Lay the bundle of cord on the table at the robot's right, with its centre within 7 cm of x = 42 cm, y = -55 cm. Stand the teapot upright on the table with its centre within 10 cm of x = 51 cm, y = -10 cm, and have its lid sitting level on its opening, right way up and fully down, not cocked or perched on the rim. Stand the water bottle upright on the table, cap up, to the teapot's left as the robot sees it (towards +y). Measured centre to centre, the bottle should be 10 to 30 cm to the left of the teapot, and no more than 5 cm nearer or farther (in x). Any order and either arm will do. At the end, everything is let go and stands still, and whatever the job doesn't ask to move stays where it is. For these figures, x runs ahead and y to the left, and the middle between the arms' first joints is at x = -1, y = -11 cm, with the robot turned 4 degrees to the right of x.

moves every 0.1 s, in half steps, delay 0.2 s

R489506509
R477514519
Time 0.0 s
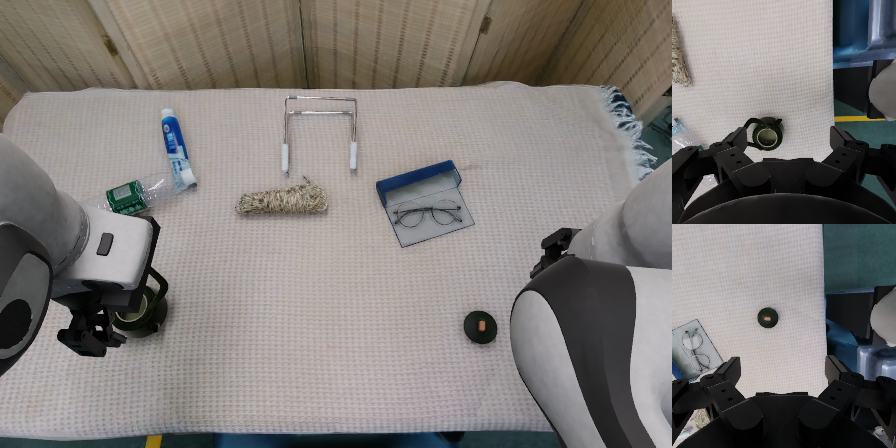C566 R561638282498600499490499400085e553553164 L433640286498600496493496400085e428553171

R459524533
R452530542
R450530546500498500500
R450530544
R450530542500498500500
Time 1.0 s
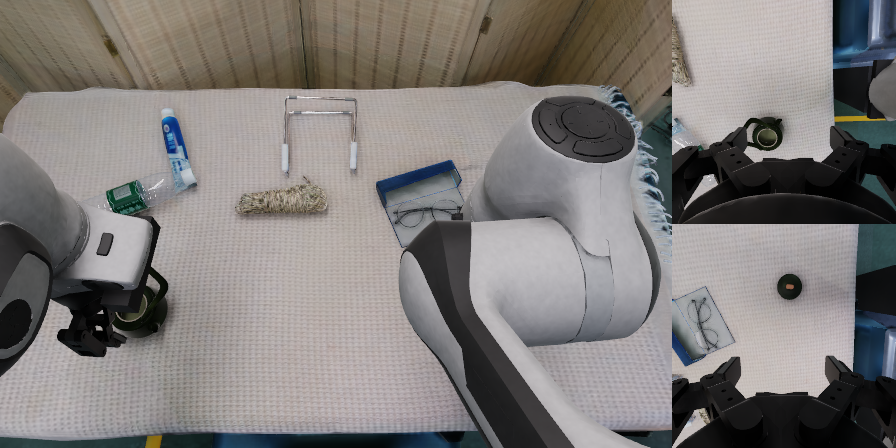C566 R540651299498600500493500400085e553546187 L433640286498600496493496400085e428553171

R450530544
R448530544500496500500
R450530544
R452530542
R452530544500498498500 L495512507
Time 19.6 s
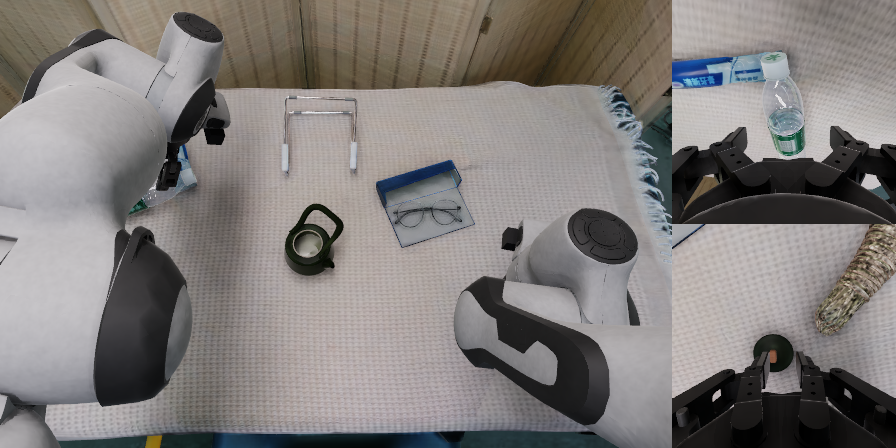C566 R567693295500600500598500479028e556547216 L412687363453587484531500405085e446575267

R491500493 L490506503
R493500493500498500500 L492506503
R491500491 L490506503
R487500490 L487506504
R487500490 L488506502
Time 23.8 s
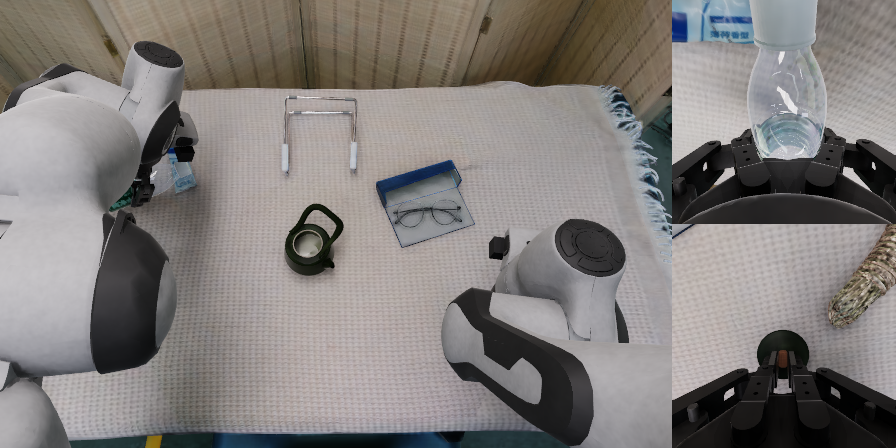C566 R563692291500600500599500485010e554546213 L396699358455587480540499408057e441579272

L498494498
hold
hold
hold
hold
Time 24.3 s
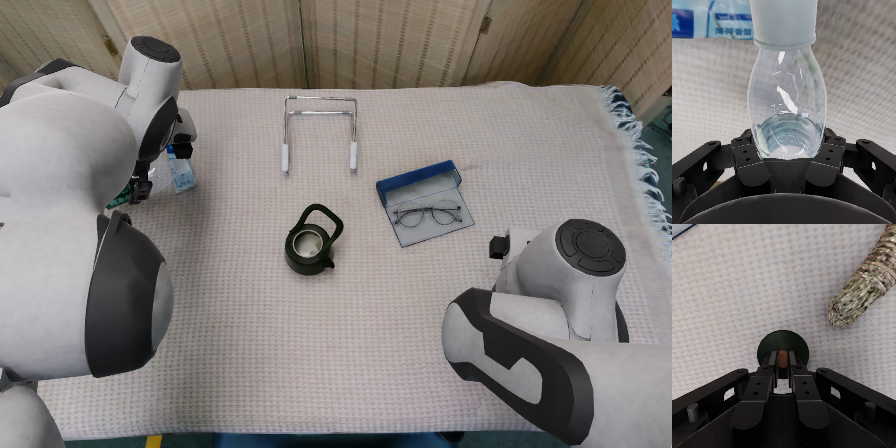C566 R563692292500600500599500485010e554546213 L396696358455587480540500408057e441577270

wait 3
R487496506 L507494495503500492490
R472492513 L513486490506500485490
R449486520 L521478480509500475490
R439484522 L523474479511500473490
R436482524 L527478477512500471490
R440482525 L527478477512500471490
R442484525 L527478477512500469490
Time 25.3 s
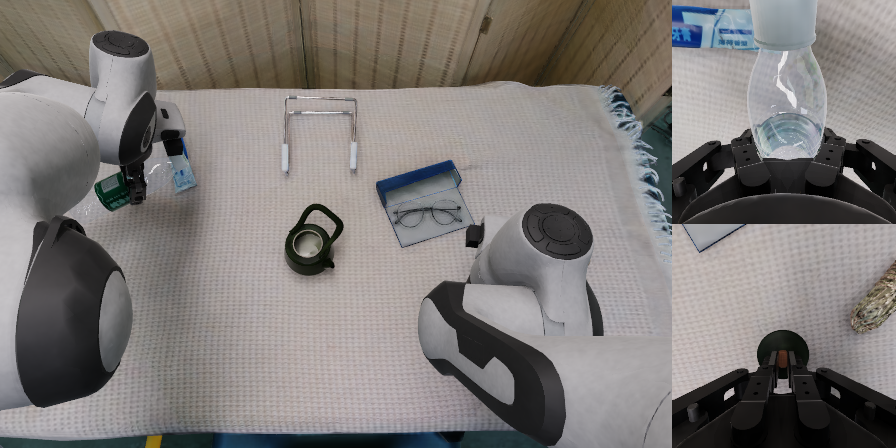C566 R553690296500600500599500486010e552546213 L400691355469594487540500408057e436570264

R440484525 L525478479512500469490
R438484524 L527480477512500469490
R440484525 L527482479514502472490
R440484527 L527482479514502472490
R442484527 L527482479514500472490
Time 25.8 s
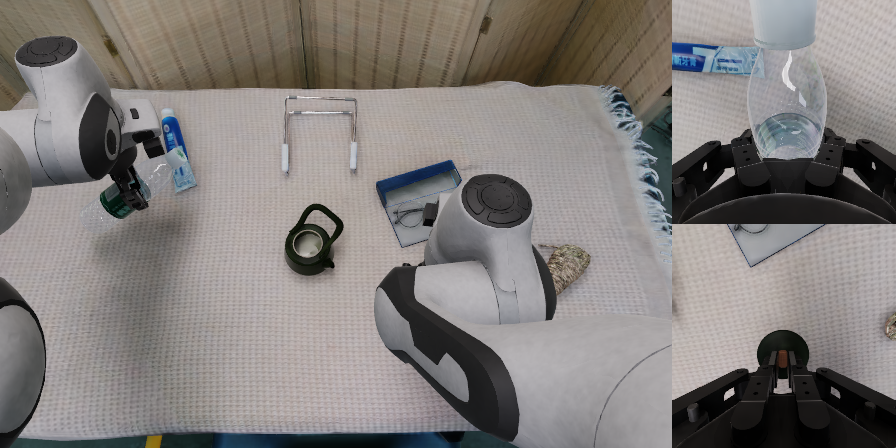C566 R537685302499600500599501485010e550547215 L406686350494600497540499408057e430560254

R440484527 L527482481512500469490
R440484525 L527484479512500469490
R440484525 L527486479514500472490
R440486527 L527486479514502472490
R440488527 L529486481514502472490
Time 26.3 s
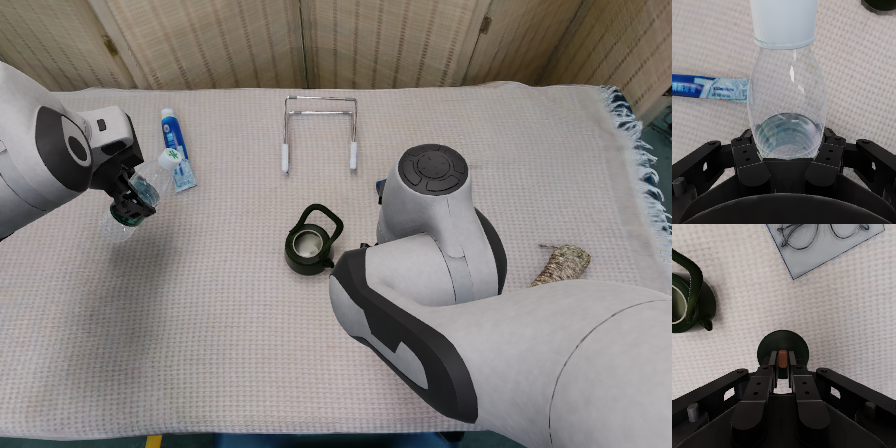C566 R521681309499600500599501485010e549548220 L412681345520598508540499409057e425555245

R440490529 L527488481512500469490
R442492529 L527490481514500472490
R440492529 L527490481514500472490
R440494529 L527492481514500472490
R440494529 L527492481514500470490
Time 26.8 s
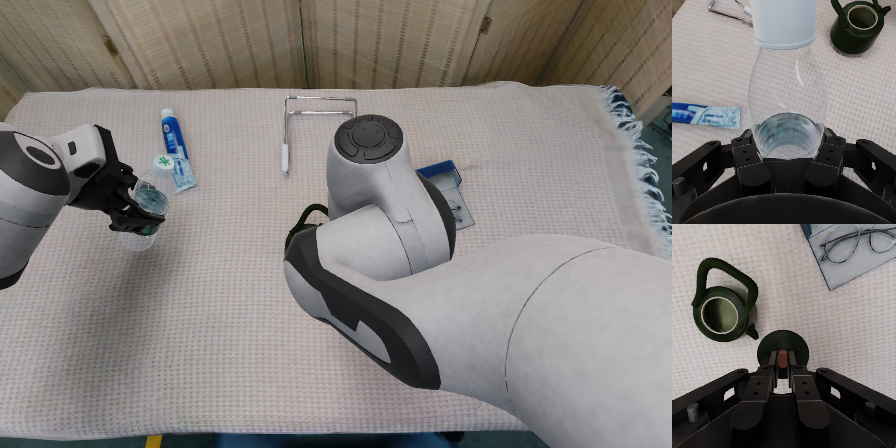C566 R505678316499600500599501485010e548550227 L419679340543588518540499408057e423552240

R467498518 L513496490508500483490
R474500515 L515496490508500483490
R474498515 L524494489511500479490
R472498515 L518498488510500481490
R478500511 L510502487508500485490
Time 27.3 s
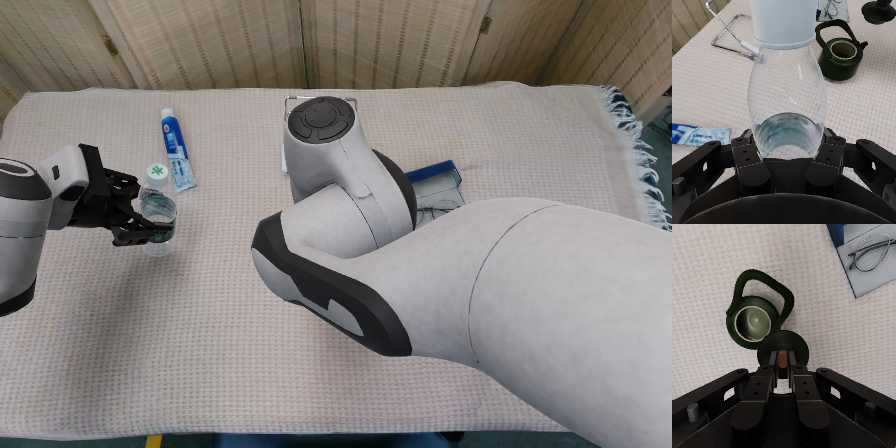C566 R495678321499600499599501485010e546553234 L423678336558578525540499408057e422552238

R485500510 L519496492509502479490
R485498510 L515500494508500483490
R485498506 L507504493507500489490
R489498509 L513498496508500487490
R491498507 L511498495505500489490
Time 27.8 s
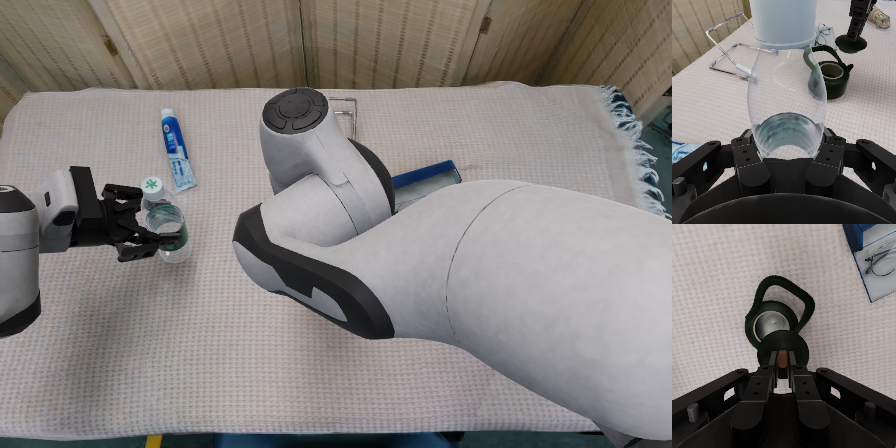C566 R488678324499600499599501485010e545556238 L427678332570564530540499408057e419553239

R491498505 L505504495505500491490
R493498505 L508500497505500491490
R491498507 L511500495505500489490
R489500507 L507502495505500491490
R489500507 L508500497505500489490
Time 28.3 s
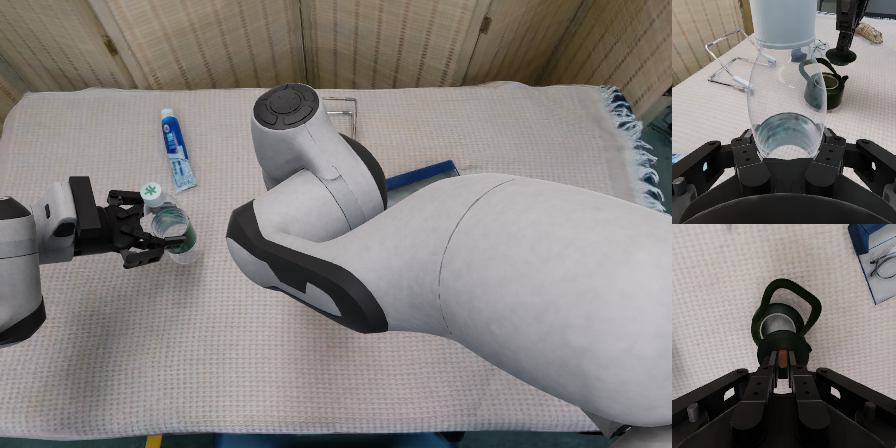C566 R485678325499600500599501485010e544557240 L430679330576556532540499408057e418553240

R491498507 L506500497505498491490
R496498503 L502502498505498495490
hold
L501494504
L501496504
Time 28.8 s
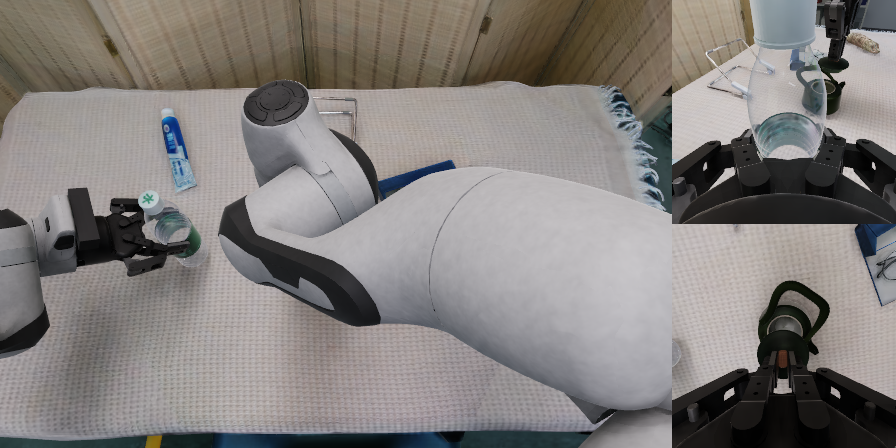C566 R483678326499600499599501485010e544558241 L431679329579550535540500408057e416554242

L501496504
hold
hold
hold
hold
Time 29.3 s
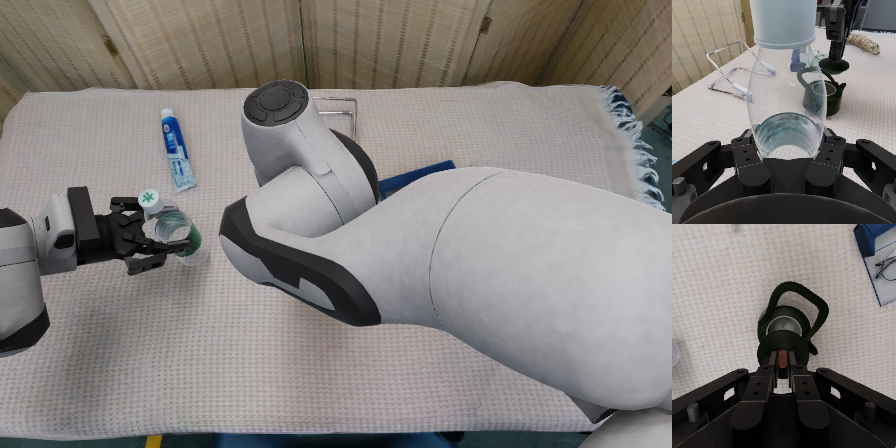C566 R483678326500600500599500485010e544558242 L431679329579550535540500408057e416554242

R503510508
R504524517
R504540517
R500546512
R499528506
R498520504
R499520504
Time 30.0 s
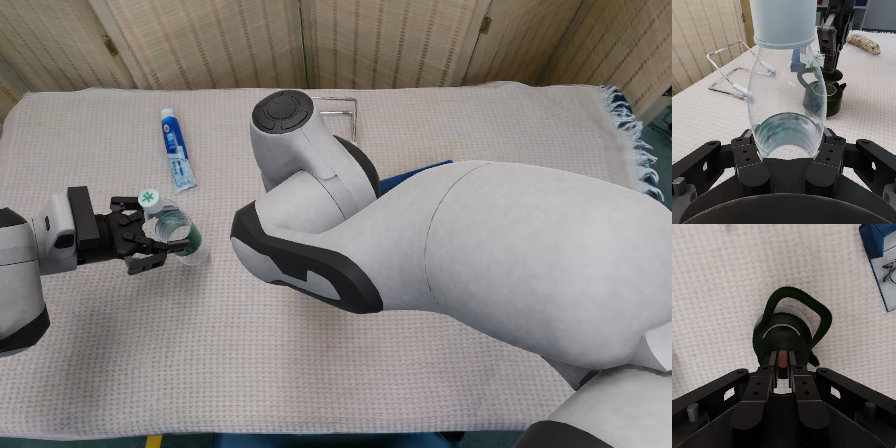C566 R484685328500600499599500485010e544561246 L431679330579550535540500408057e416554242

R498520504
R499520504 L500506500
R499514504 L500512500
R500512502 L500512500
R498514502 L500512500
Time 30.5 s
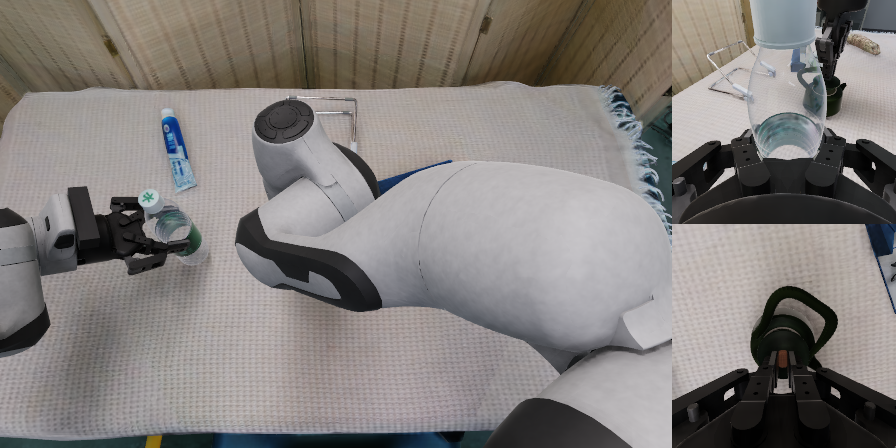C566 R484689329500600500599500485010e543562248 L431679330579550535540500408057e416554242

R499514504 L500512500
R500514502 L500512500
R500516502 L500514502
R499514504 L498512502
R498512504 L498512502
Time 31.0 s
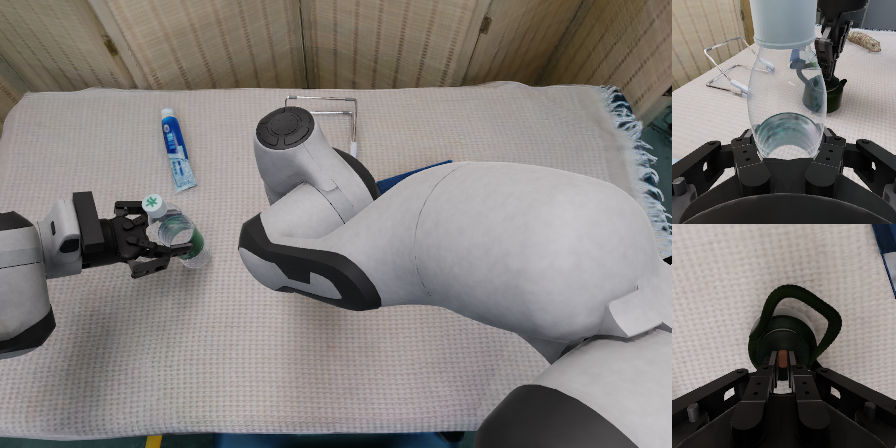C566 R484692328500600500599500485010e543564250 L431682329580549535540500408057e416556244

R498508504 L500506500
R500504502
R500504502
R500504502
R500504502
R500504502
R500504502
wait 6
R500500502500500500519 L500500500500500500528
R500496502500500500519 L500500500500500500528
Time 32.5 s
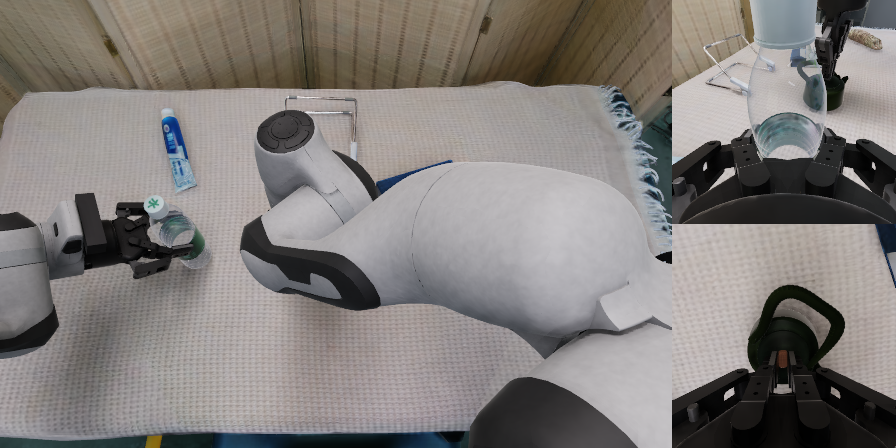C566 R484693329500600500599500485010e543564250 L431684329579550535540500408057e415556245

R500492500500500500518 L500500500500500500528
R500488500500500500510 L500500500500500500521
R500472498 L487492494498500500511
R501456496 L473484489
R499444496 L456472480
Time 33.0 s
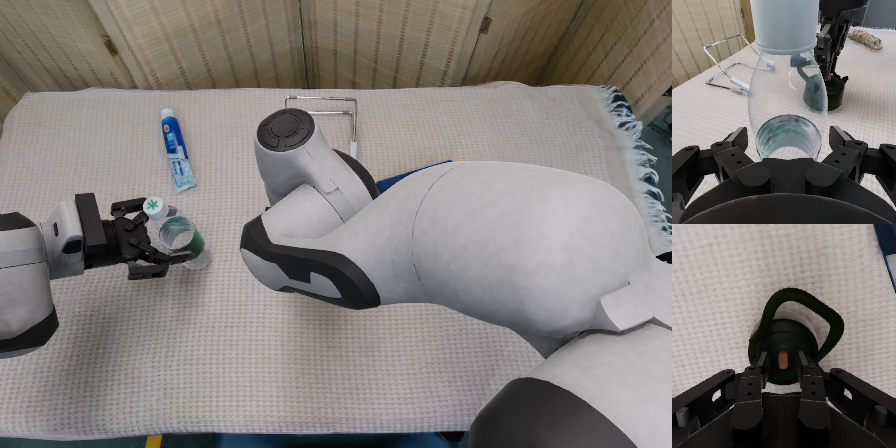C566 R484693329500600500599500485029e543564250 L431684329579550535540500408083e415556245

R501446496 L454470478
R501468496 L470480484
R501474496498500500540 L477486487
R501474496498500500540 L479488487
R501468496500500500540 L474484487
